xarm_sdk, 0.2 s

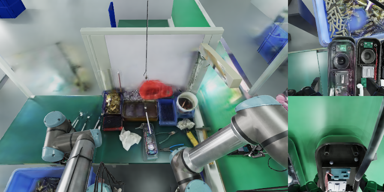R 262 -613 21, 0 50 -86, -100 0 0, 73. L 266 392 114, 0 0 -100, 13 99 0, 88. Camera -64 24 980, 63 -1 -78, -2 -100 0
right.set_servo_cartesian([262.1, -613.2, 21.2, -179.8, 30.3, -89.7])
right.set_gripper_position(707)
left.set_servo_cartesian([266.3, 392.3, 114.1, -179.8, 0.1, 172.4])
left.set_gripper_position(850)

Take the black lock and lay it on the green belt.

right.set_servo_cartesian([262.2, -613.3, 21.1, -179.7, 30.2, -89.7])
right.set_gripper_position(846)
left.set_servo_cartesian([265.5, 392.3, 110.3, -179.8, 0.2, 172.4])
